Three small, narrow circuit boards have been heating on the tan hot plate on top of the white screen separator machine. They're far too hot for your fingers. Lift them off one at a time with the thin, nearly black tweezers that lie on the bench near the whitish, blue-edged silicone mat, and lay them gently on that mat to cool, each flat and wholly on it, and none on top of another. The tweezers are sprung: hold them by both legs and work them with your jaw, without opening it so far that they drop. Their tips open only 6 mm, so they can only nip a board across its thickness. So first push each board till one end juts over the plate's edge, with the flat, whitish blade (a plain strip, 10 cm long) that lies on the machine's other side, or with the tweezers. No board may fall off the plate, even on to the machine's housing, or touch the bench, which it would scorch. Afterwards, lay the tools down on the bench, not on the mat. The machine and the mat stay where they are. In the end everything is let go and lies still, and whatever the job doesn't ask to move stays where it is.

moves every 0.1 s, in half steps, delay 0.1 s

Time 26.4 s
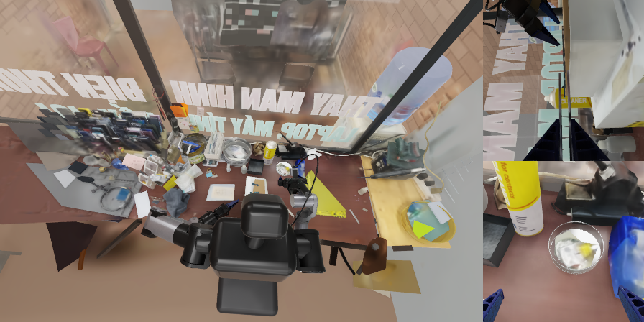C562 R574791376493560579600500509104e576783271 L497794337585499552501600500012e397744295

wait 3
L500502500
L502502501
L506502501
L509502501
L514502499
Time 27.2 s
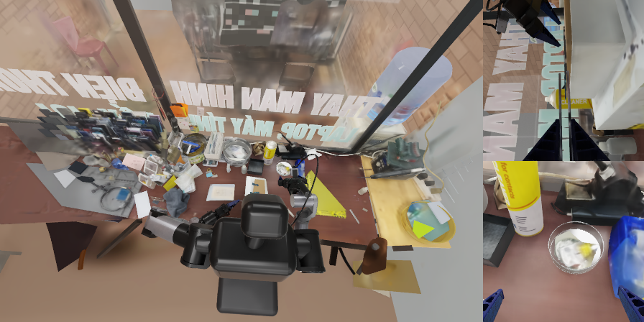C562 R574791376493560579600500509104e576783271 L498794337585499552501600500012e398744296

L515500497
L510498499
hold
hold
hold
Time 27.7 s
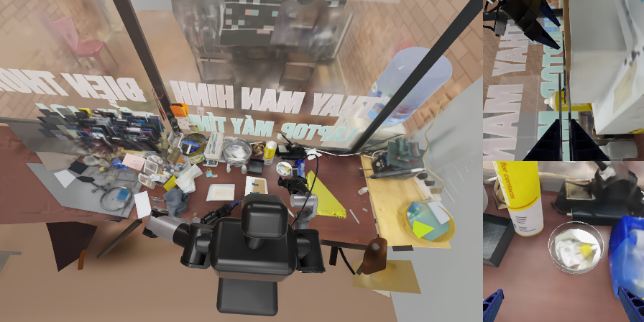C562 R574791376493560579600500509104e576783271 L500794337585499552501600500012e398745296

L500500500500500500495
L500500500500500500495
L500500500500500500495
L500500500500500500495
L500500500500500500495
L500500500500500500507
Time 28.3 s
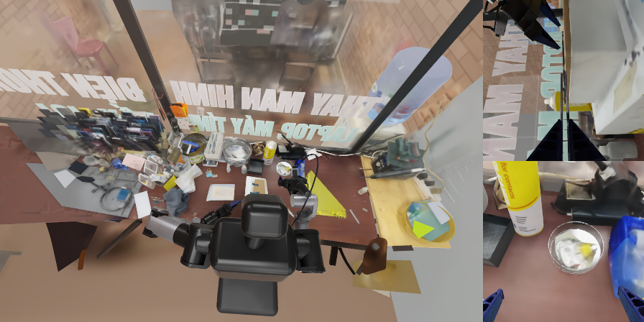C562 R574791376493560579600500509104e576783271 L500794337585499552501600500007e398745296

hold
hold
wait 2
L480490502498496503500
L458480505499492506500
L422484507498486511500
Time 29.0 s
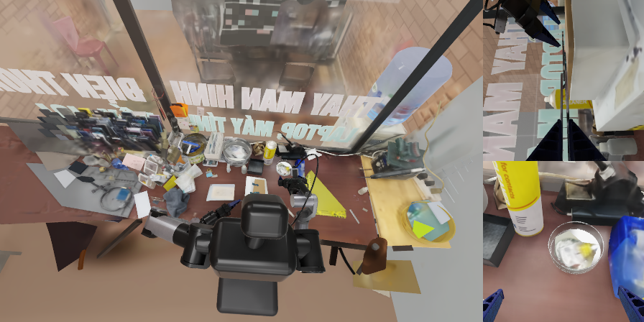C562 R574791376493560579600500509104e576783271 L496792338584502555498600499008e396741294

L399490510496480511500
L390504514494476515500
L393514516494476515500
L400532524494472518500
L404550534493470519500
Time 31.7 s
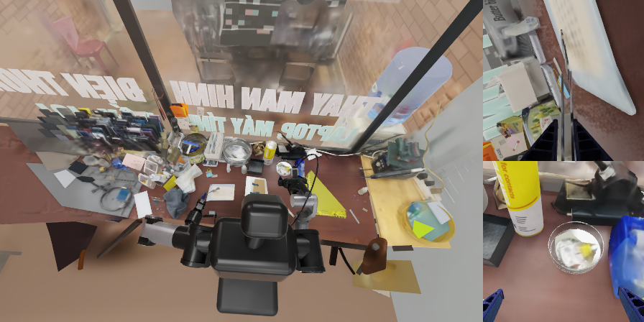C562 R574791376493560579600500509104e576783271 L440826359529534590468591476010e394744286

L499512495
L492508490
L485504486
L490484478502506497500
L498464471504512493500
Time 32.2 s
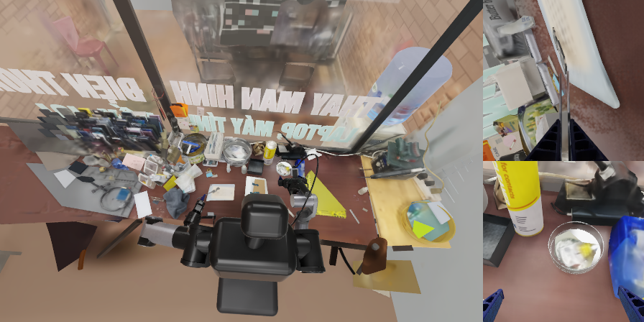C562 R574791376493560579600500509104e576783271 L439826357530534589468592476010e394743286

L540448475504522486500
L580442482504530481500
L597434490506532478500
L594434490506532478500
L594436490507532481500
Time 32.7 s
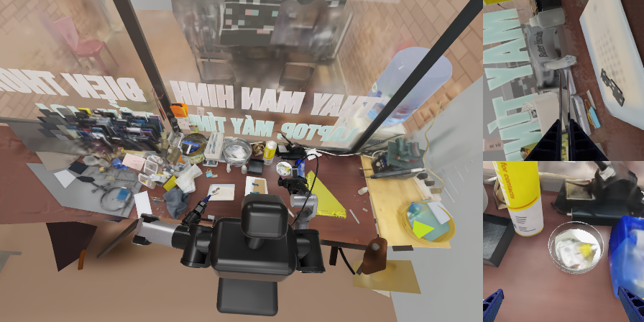C562 R574791376493560579600500509104e576783271 L453813352554524581477596487010e392737287

L594436490507532481500
L594440490505530480500
L592446494507528481500
L595458496506526482500
L599466498505524484500
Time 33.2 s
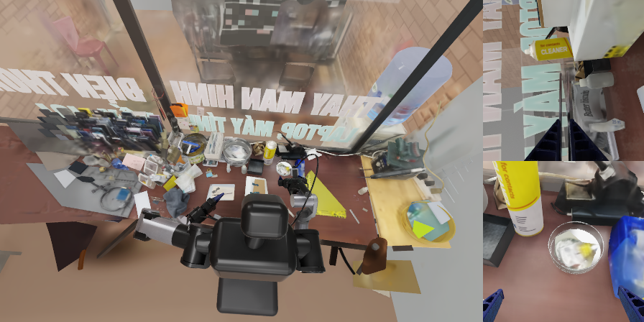C562 R574791376493560579600500509104e576783271 L476799350576509564491600496010e393736292

L595476500504522486500e523540520
L594486502505518487500e527546521
L561496506504508493500
L538498502
L518500501
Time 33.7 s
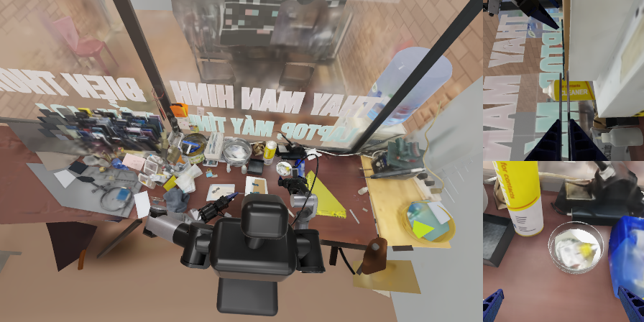C562 R574791376493560579600500509104e576783271 L496795349585500553500600500010e398744297

L516496500
L510494499
L508494498
L505494499
L505494499
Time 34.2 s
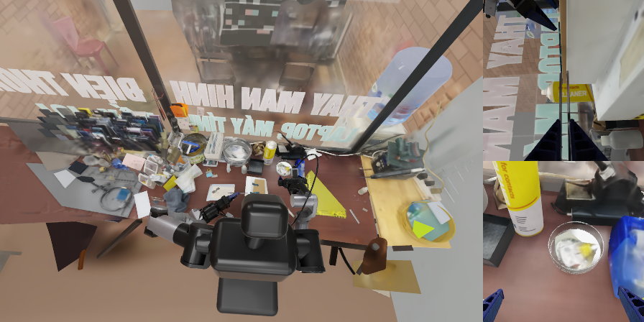C562 R574791376493560579600500509104e576783271 L498795350585500553500600500010e399745298

L505494499
L505496499
L504498500
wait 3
L503498499
L504496500
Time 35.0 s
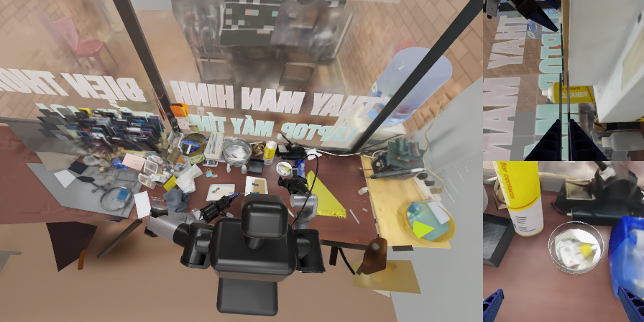C562 R574791376493560579600500509104e576783271 L498795349585500553500600500010e399745298

L503496499
hold
hold
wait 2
L504502500
L507502500
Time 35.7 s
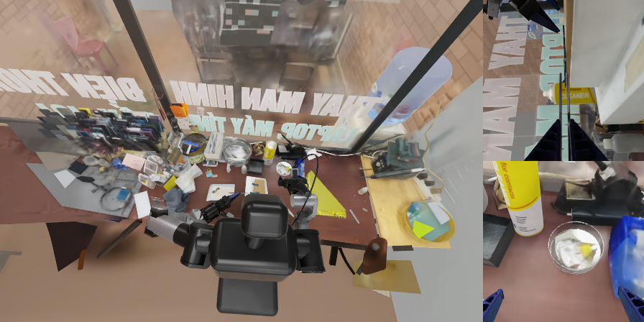C562 R574791376493560579600500509104e576783271 L499794349585500553500600500010e399745298

L510500499
L512500500
L514500499
L517500499
L510500499
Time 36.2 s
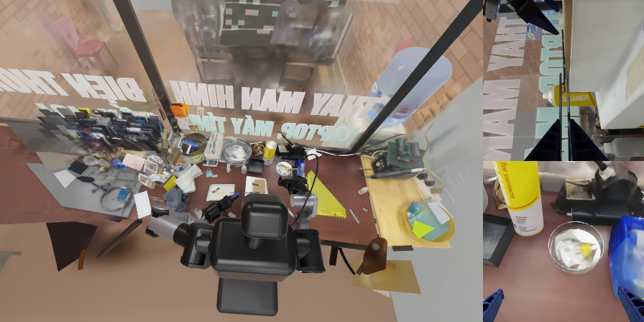C562 R574791376493560579600500509104e576783271 L502794350585500553500600501010e400746298

L504500500
hold
hold
L501502498500500500495
L501502498500500500495
L500502500500500500495
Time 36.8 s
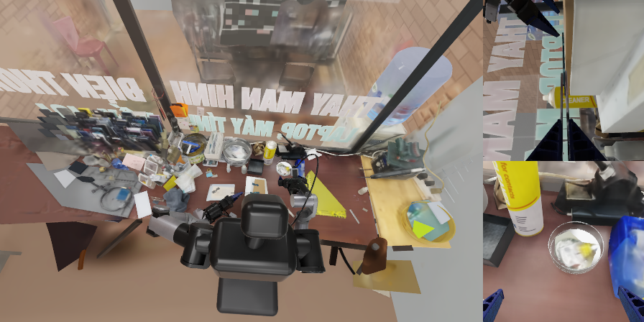C562 R574791376493560579600500509104e576783271 L503794349585499553500600500008e400747298

L500500500500500500495
L498500499500500500495
L497500501500500500507
L499500502
L500502500
hold
L477490503498496503500
L455480506499492506500
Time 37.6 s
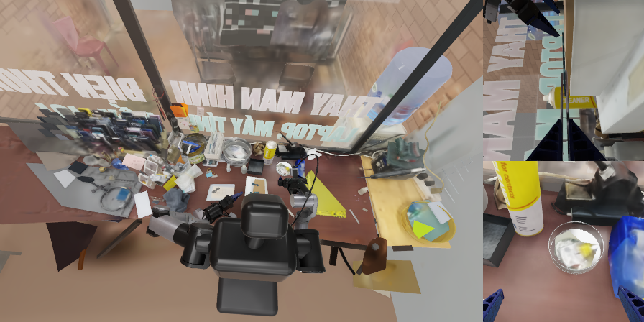C562 R574791376493560579600500509104e576783271 L501794350585501553499600500008e399745297

L423480505498486508500
L401488507496480511500
L393506509494474515500
L397516509493472517500
L405544507492466521500
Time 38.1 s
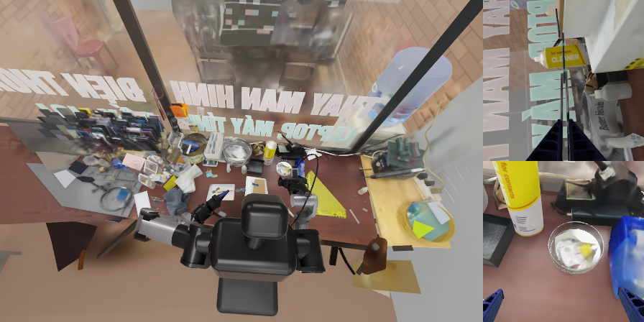C562 R574791376493560579600500509104e576783271 L479793352574511567489599496008e392734291

L414562507491462523500
L431580503490460522500
L440586507491460523500
L446590505492464521500
L446586505493466519500e521566473
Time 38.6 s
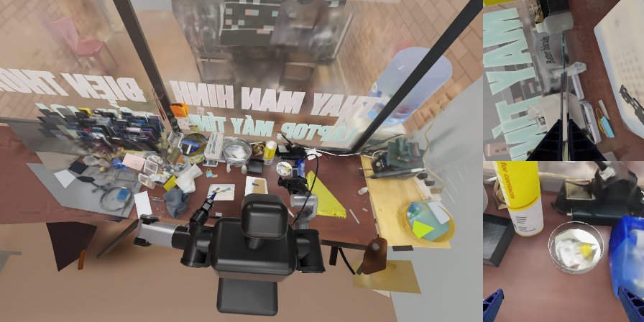C562 R574791376493560579600500509104e576783271 L459812355542529586472594482008e392739285

L468568502496480511500e520552477
L486550501498492503500
L495526501
L498510499
hold
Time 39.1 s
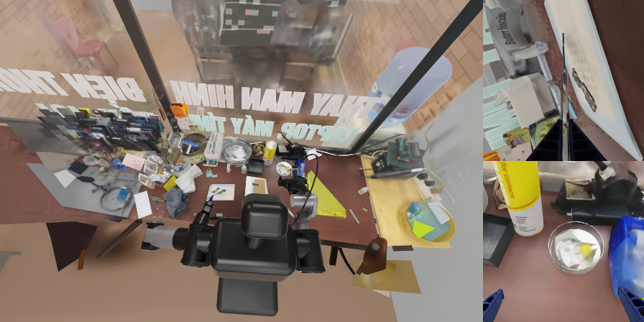C562 R574791376493560579600500509104e576783271 L453825355529534589468592476008e396749282

hold
L500502500500500500514
L500504500
L498508499500500500496
L498510499500500500490
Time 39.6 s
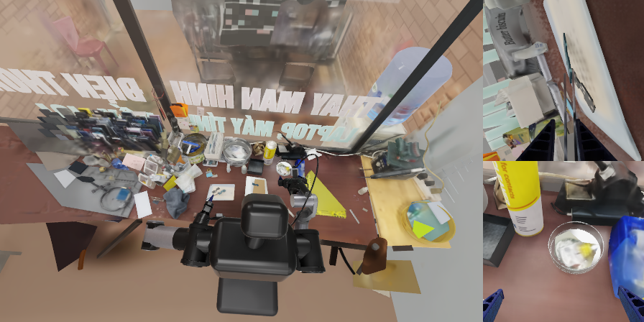C562 R574791376493560579600500509104e576783271 L453825355529534589468592476015e396750282

L496512495499500502495
L494510494
L487506490
L482504487
L483484485502504497500
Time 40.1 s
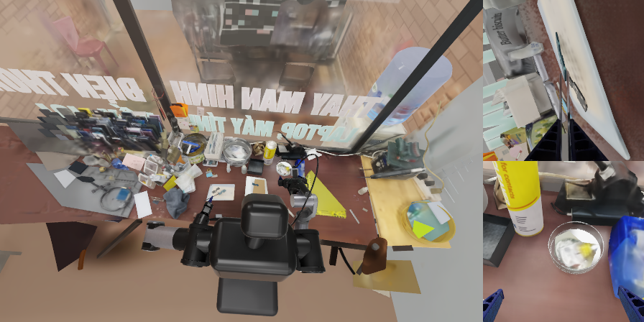C562 R574791376493560579600500509104e576783271 L451827354529534589468592476010e396749281

L490466485501510494500
L530448504504522486500
L566436523505532480500
L577428534508534479500
L574430532508532482500
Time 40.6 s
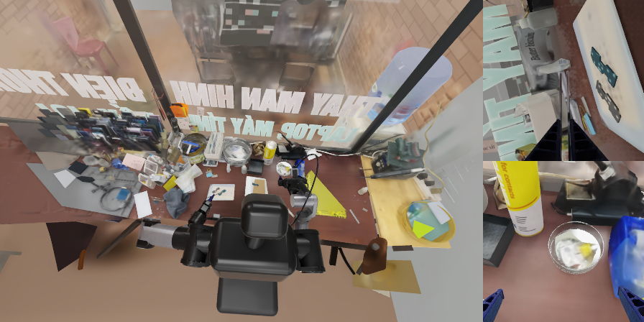C562 R574791376493560579600500509104e576783271 L460814356551526582476596485010e393742285

L577434531508532479500
L577434531508532479500
L573444529507530483500
L574450528506530485500
L579462523506526485500
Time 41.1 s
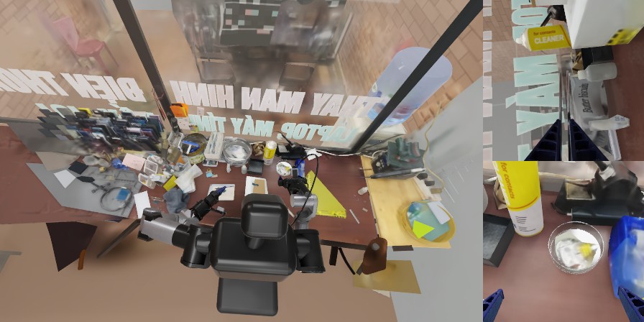C562 R574791376493560579600500509104e576783271 L480799362576510565491600495010e396740295

L580470522508522486500
L582484511504520489500
L580492510505516491500
L557498506503508495500
L533500503
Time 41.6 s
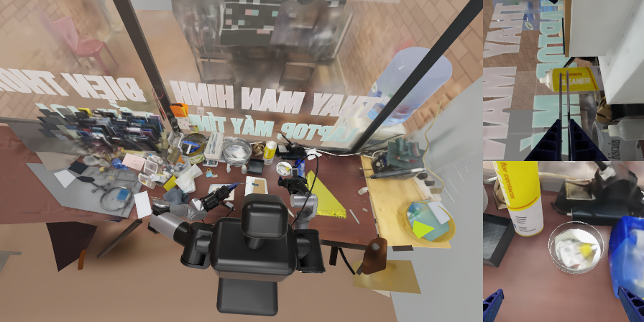C562 R574791376493560579600500509104e576783271 L498794365585500553500600500010e402745303

L515502502
L513498501
L506498501
L504496500
L503496499
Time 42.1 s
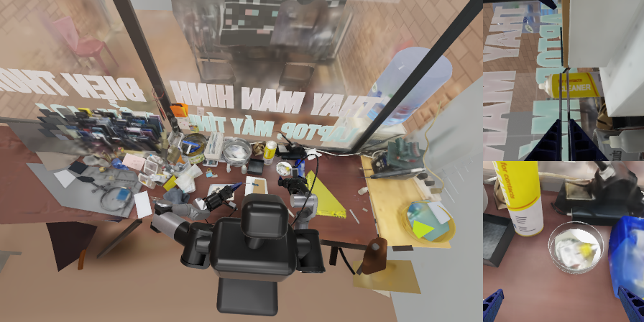C562 R574791376493560579600500509104e576783271 L502795365585500553500600500010e404747304

L503496499
L503496499
L503496499
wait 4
L504500500
L509500501
L512498500
L513498498
L516500500
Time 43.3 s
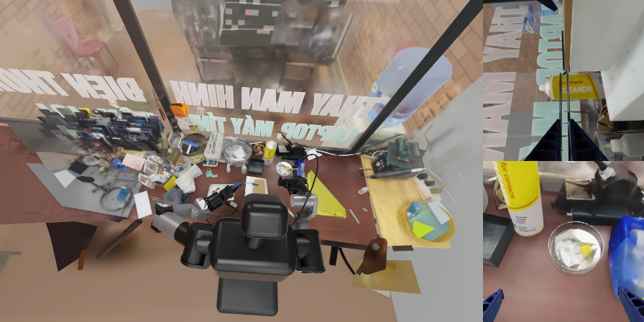C562 R574791376493560579600500509104e576783271 L504794365585500553500600500010e404748304

L519500500
L510500499
hold
hold
hold
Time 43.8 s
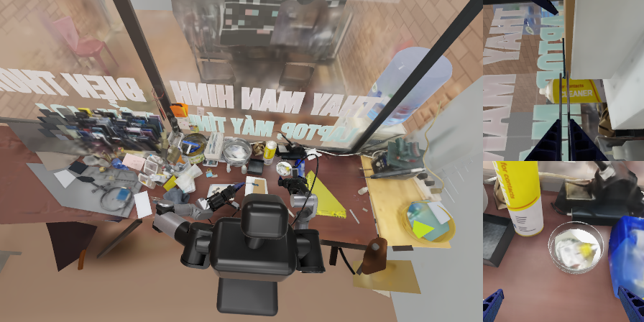C562 R574791376493560579600500509104e576783271 L506794365585499553500600500010e405749305

L500500500500500500495
L500500500500500500495
L500500500500500500495
L500500500500500500495
L500500500500500500495
L500500500500500500507
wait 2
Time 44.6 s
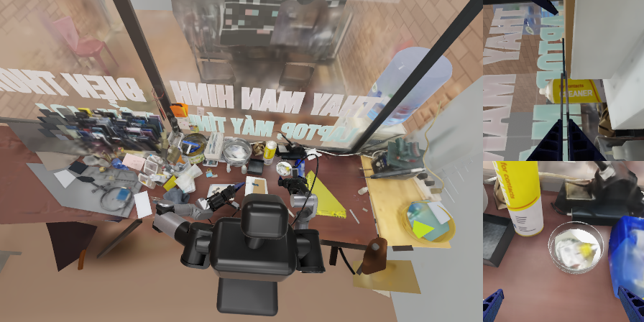C562 R574791376493560579600500509104e576783271 L506794365585499553500600500008e404748304

hold
L477490503498496503500
L456480504499492506500
L419482508497486510500
L398490507496480511500
L388512501494474518500
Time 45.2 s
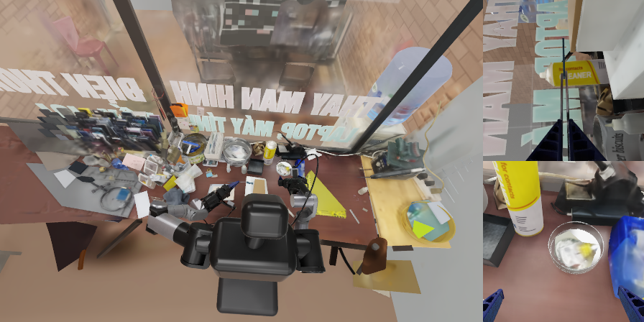C562 R574791376493560579600500509104e576783271 L491792367579506561494600498008e398741299

L394526491493470519500
L411552473492464521500
L430572461491462523500
L449588449490462522500
L455590450490462522500
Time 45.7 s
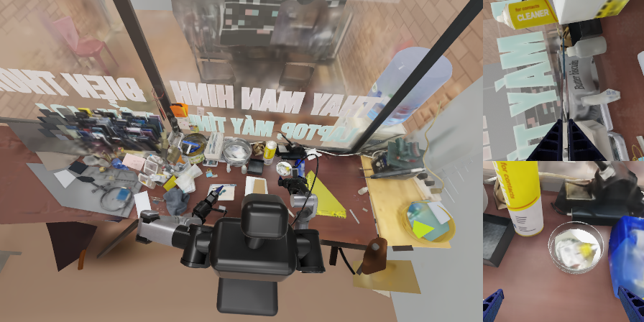C562 R574791376493560579600500509104e576783271 L469806361552524582475596488008e394740288

L462592450489464519500
L465590454492468518500e531574448
L477576472495480513500e527558462
L485558491497490505500
L490528501
